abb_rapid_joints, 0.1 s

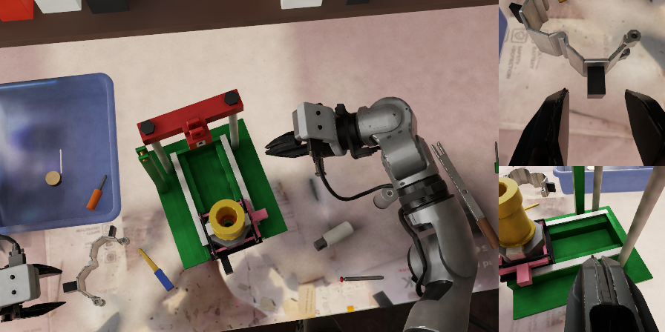R joints -69 -40 36 36 36 12 76, 351 -36 118, 0 90 -44, 100 -1 0, 2. L joints -37 95 -73 42 -71 -49 -88, 187 305 42, 9 -70 -71, -99 -12 0, 41. Camera 107 22 899, 27 -3 -96, -9 -100 0
T_ROB_R: MoveAbsJ [-68.9,-40.3,36.3,35.7,36.1,11.9,76.2], vmax, fine, tool0;
T_ROB_R: g_MoveTo 1.9;
T_ROB_L: MoveAbsJ [-37.0,95.4,-72.7,41.9,-70.7,-48.7,-87.8], vmax, fine, tool0;
T_ROB_L: g_MoveTo 40.9;

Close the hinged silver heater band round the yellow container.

T_ROB_R: MoveAbsJ [-69.0,-40.4,36.0,35.6,36.4,12.1,76.2], vmax, fine, tool0;
T_ROB_R: g_MoveTo 1.3;
T_ROB_L: MoveAbsJ [-36.8,95.5,-72.9,41.2,-70.2,-48.7,-86.8], vmax, fine, tool0;
T_ROB_L: g_MoveTo 39.6;
